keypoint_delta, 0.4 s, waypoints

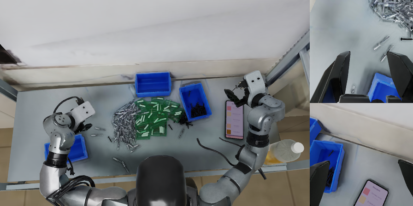R 288 793 328, -33 63 70, 91 3 41, 82. L -246 881 230, 31 90 32, 55 10 -83, 45. Camera 989, 0 95 32, 100 0 0

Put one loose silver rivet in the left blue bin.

L537552504430516432492529424
